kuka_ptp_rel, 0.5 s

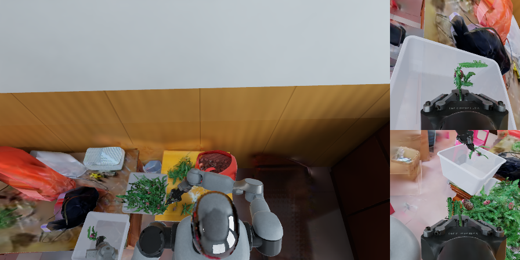R joints -21 84 -55 73 8 -7 -53, 259 261 238, -37 66 -65, 80 58 13, 6. L joints 135 -65 -65 -95 -108 -5 -17, 66 701 175, 38 56 -73, 91 -9 40, 5. Camera -115 40 1658, 56 2 -83, -1 -100 -3

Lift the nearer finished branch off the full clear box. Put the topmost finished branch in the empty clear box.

R: PTP_REL {A1 0.17, A2 0.03, A3 -0.24, A4 -0.08, A5 0.25, A6 0.12, A7 0.09}
R: GRIP(0.0)
L: PTP_REL {A1 -10.14, A2 1.94, A3 6.21, A4 14.13, A5 2.41, A6 -0.40, A7 5.67}
L: GRIP(0.0)
